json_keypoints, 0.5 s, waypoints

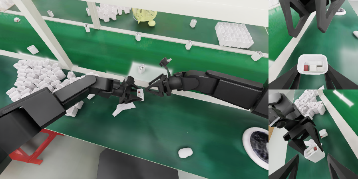R 490 -40 143, 10 87 -48, 79 -36 -49, 53. L 478 2 87, 0 -91 -41, -100 -1 2, 42. Base. Camera 218 24 593, 50 1 -87, 1 -100 0
{"right": {"points": [478.9, -144.4, 200.5, 461.4, -26.4, 161.4, 519.5, -52.7, 125.1]}, "left": {"points": [477.7, 110.9, 136.8, 446.7, 1.2, 87.9, 508.7, 1.9, 86.5]}, "base": [0.0, 0.0, 0.000]}

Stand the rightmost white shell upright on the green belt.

{"right": {"points": [479.7, -151.3, 201.5, 479.1, -35.1, 153.6, 493.6, -82.1, 97.5]}, "left": {"points": [480.3, 103.8, 165.6, 454.9, 5.7, 96.6, 505.2, 5.7, 96.4]}}
